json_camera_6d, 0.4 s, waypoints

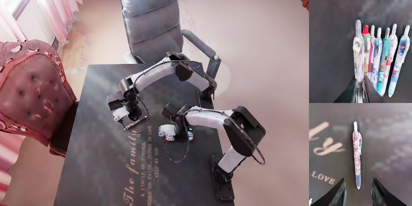R -110 75 1021, 2 57 82, -56 -67 48, 37. L 120 177 976, -2 54 84, -3 -84 54, 9. Camera 948, 0 -57 -82
{"right": {"position": [-0.110, 0.075, 1.021], "rotation": [-0.826, 0.472, -0.309, -0.564, -0.673, 0.480], "gripper": 0.037}, "left": {"position": [0.120, 0.177, 0.976], "rotation": [-1.000, 0.014, -0.028, -0.027, -0.844, 0.535], "gripper": 0.009}}

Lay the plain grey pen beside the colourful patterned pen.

{"right": {"position": [-0.110, 0.074, 1.021], "rotation": [-0.829, 0.471, -0.301, -0.559, -0.677, 0.479], "gripper": 0.038}, "left": {"position": [0.128, 0.188, 0.973], "rotation": [-1.000, 0.026, -0.005, -0.024, -0.814, 0.580], "gripper": 0.005}}
